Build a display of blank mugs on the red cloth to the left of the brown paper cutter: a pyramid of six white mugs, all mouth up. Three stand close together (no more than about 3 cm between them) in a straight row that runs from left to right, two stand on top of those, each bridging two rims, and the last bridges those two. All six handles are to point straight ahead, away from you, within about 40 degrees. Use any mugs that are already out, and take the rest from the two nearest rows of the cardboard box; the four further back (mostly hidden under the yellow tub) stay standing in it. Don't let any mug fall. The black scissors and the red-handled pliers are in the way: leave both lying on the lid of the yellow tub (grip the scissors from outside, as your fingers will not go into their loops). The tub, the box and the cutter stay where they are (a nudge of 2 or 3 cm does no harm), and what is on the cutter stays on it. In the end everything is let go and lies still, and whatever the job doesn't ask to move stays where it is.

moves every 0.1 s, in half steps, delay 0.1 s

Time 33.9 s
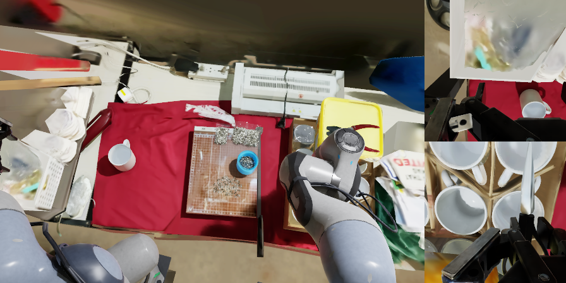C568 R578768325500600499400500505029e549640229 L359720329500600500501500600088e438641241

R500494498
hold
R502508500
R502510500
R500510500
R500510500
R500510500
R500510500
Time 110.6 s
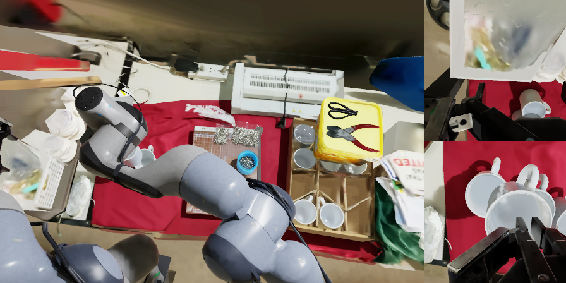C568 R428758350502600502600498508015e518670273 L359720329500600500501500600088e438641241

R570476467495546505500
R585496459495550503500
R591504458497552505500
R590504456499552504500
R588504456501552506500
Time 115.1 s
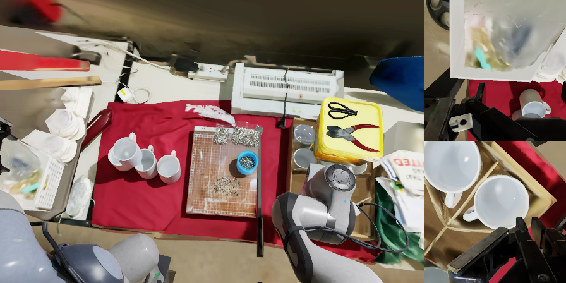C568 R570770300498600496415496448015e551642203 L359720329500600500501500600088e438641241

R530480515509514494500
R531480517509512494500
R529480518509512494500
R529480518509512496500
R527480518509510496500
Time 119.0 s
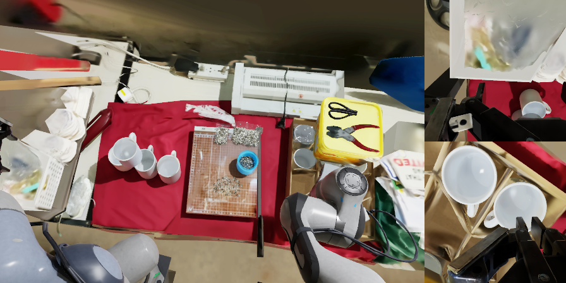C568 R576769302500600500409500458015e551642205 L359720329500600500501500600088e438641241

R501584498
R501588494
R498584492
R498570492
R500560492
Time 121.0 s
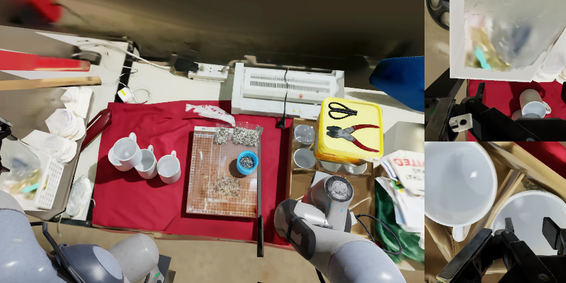C568 R576789301500600500409500458042e556640224 L359720330500600500501500600088e438641241

R500494502500498500522
R500494502500498500522
R500496502500498500522
R500478500500498500522
R500460500498498500522
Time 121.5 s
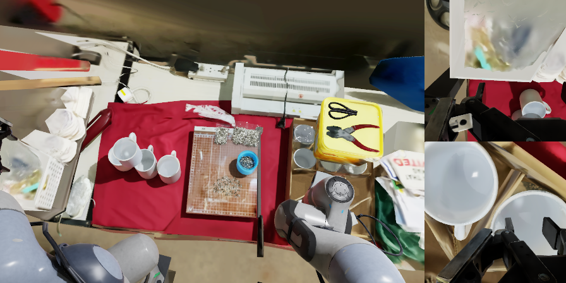C568 R576788301500600500409500458042e555640221 L359720330500600500501500600088e438641241

R500424500500498500522
R501394504500500500522
R502372508502500500522
R502360510504500499522
R502368510504500499522
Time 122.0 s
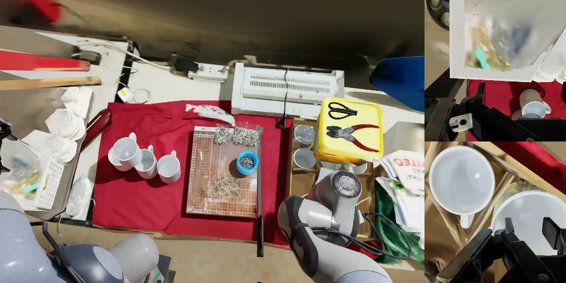C568 R576772300500600499410499457042e552641206 L359720330500600500501500600088e438641241

R502378510502500500522
R502418510502500500522
R503454514500500500522
R504484516498500500522
R502498516496500501522
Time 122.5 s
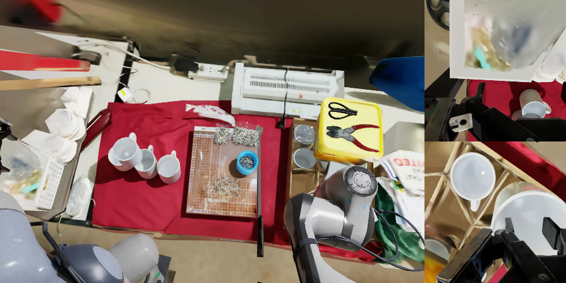C568 R576757299500600501410501457042e548646191 L359720330500600500501500600088e438641241

R502500516496500501522
R502500516496500501522
R502500516498500500522
R504500516496500501522
R503502514496500501522
R502504510496500501522
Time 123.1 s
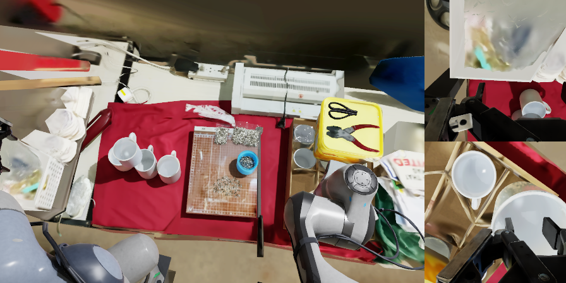C568 R576756301500600501410501457042e548645192 L359720330500600500501500600088e438641241

R501504506498500500522
R500502500500500500522
R500500498502500500522
R499498496502500500522
R499496496502500500522
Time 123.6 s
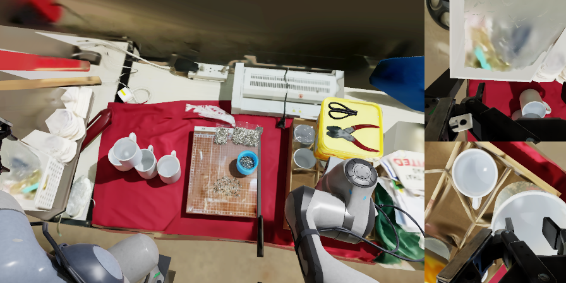C568 R576757302500600499410499457042e549644196 L359720330500600500501500600088e438641241

R499496496502500500522
R499496496502500500522
R499496496502500500522
R499496496502500500522
R499496496502500500522
R499496496502500500522
R499496496502500500522
R499498496502500500522
R499500494502500500522
R499504494500500500522
R499504494500500500522
R499504496500500500522
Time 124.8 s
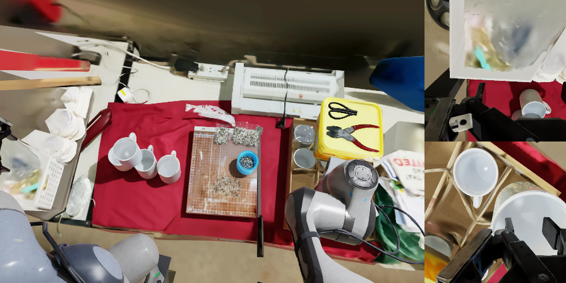C568 R576756302500600500410500457042e549644194 L359720330500600500501500600088e438641241

R500502498500500500522
R500500502500500500522
R476500510500500500522
R453500519500498500522
R428500527500496500522
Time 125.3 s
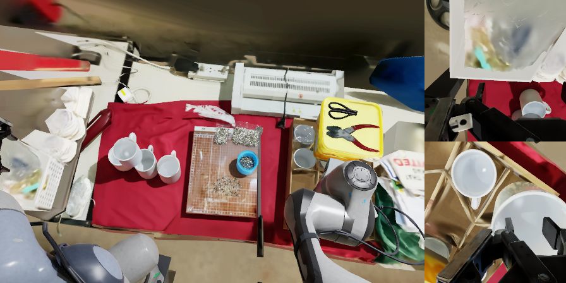C568 R575757301500600500410500456042e549645194 L359720330500600500501500600088e438641241

R411498533500496500522
R402498538500496502522
R399498542501496504522
R399498549501496506522
R399500553501498506522
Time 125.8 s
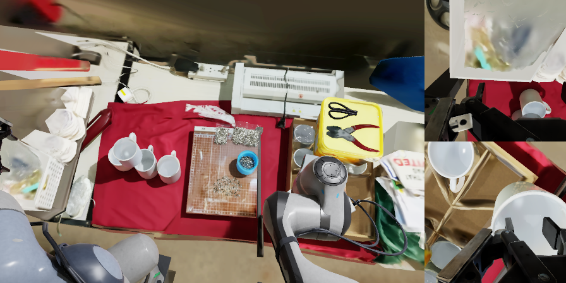C568 R561756304503600500412502453042e550645194 L359720330500600500501500600088e438641241

R398504555499498506522
R396508558497498507522
R395512558496496507522
R391514561496496507522
R389516561494496508522
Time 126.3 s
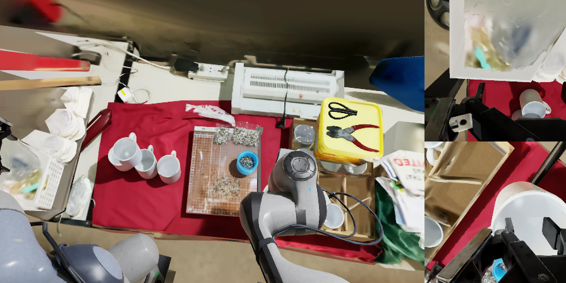C568 R545754309503600502414504450042e551644196 L359720330500600500501500600088e438641241

R387516560494498508522
R385518560494498510522
R382518559494498510522
R382520559494496510522
R382520557494496510522
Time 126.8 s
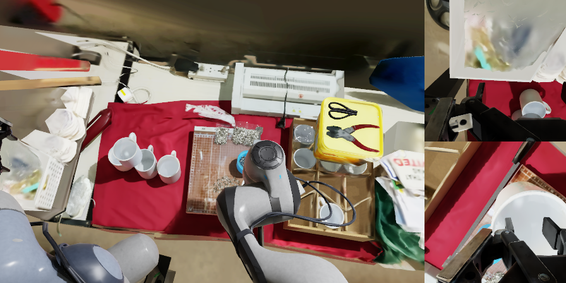C568 R529754315504600503416505447042e550641205 L359720330500600500501500600088e438641241

R380520557494496510522
R380522555494496510522
R380522555492496508522
R381524555492496508522
R384526556494496508522
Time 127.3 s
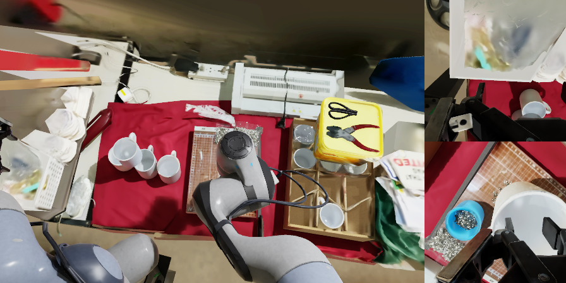C568 R512753321503600503417504444042e548640216 L359720330500600500501500600088e438641241

R386530556493496506522
R386532556493496506522
R383534554493496506522
R381534555493494506522
R381534555493494506522
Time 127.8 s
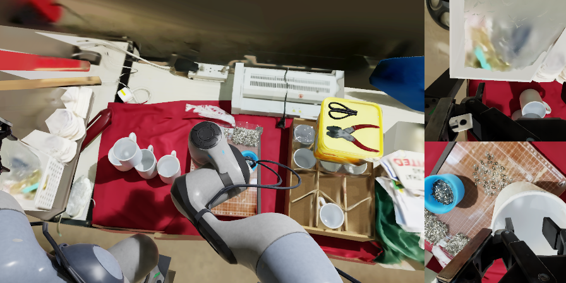C568 R495754327502600503419504441042e546640228 L359720330500600500501500600088e438641241

R381536553491496506522
R381536551491496506522
R382536549491496506522
R382536547489496505522
R383536544489496505522
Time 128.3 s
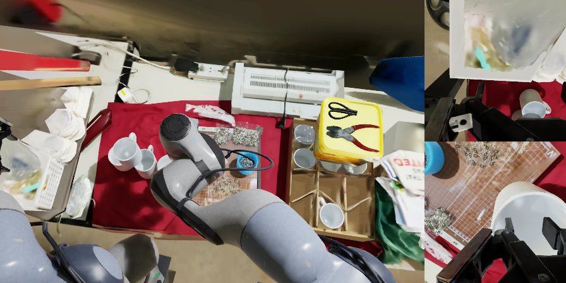C568 R476755334502600505422505438042e542644243 L359720330500600500501500600088e438641241

R383536544489496505522
R383538544489496505522
R387538543489496505522
R410538536489498505522
R421542531489498505522
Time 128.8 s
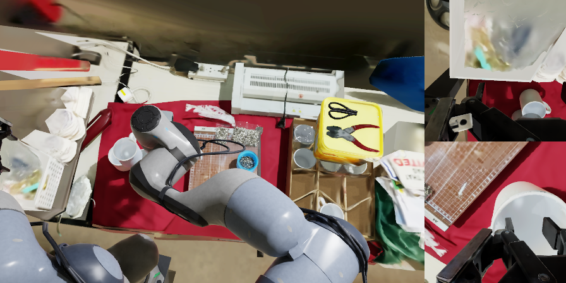C568 R461756339502600505424504435042e538648254 L359720330500600500501500600088e438641241

R433546528489500505522
R438548525490500502522
R445546521490500502522
R453550519490502502522
R462552515490502502522
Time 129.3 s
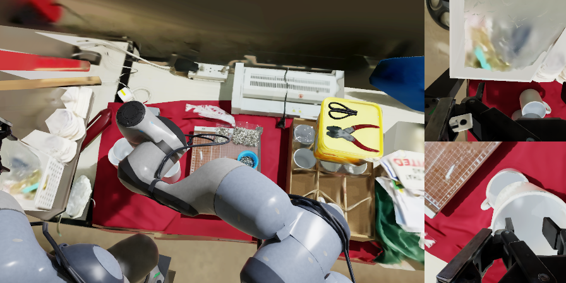C568 R453758342501600504425504434042e534653261 L359720330500600500501500600088e438641241

R470554513490502502522
R472554513490502502522
R476548510491502504522
R478550509491502504522
R478550509491502504522
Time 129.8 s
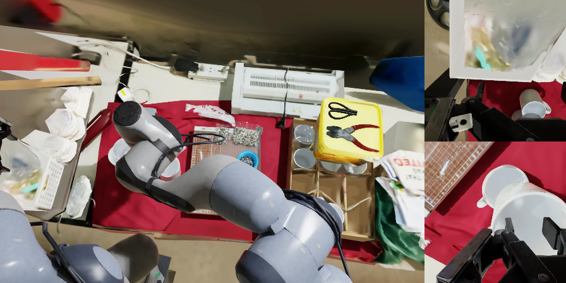C568 R451761343502600503425503433042e533655264 L359720330500600500501500600088e438641241

R478550509493502504522
R478546509493502504522
R476542510493502506522
R476540510493502506522
R476538512493502506522
